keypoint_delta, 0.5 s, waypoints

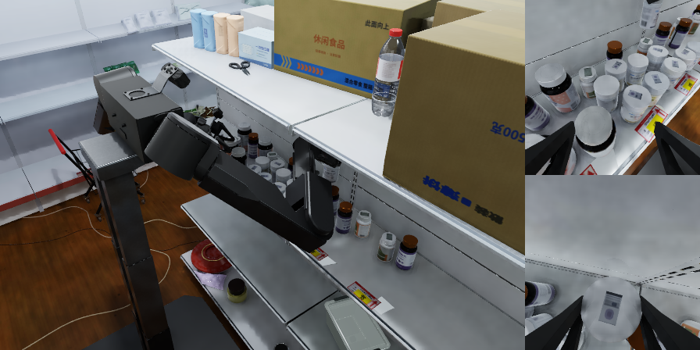R 230 696 1105, 44 75 49, 74 1 -67, 52. L -118 717 1245, 88 47 -6, -7 -1 -100, 79. Camera 870, 0 56 83, 100 0 0

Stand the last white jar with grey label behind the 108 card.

R499495501532498474472497529 L501502500497501493500503501
